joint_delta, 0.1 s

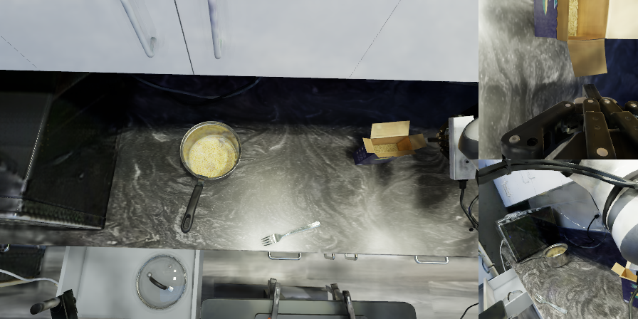R joints -53 32 23 -107 11 152 37, 616 -337 143, 37 12 -92, 92 11 38, 0. Camera 338 194 842, 30 0 -95, 0 -100 0

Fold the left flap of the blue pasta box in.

R511535494504494544497501
